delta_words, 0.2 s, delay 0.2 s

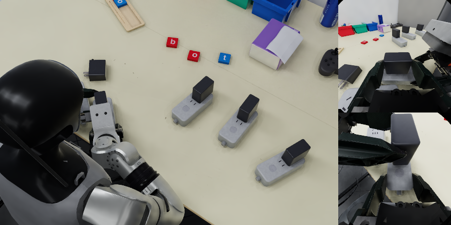R -161 942 523, -15 65 75, 98 -1 20, 50. L -178 888 566, 95 23 22, 23 -1 -97, 56. Camera 966, 0 85 52, 100 0 0

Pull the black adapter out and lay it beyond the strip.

R left 1 down 10 near 7 tipnear 2 close 11 L right 1 up 12 away 1 tipright 1 close 12
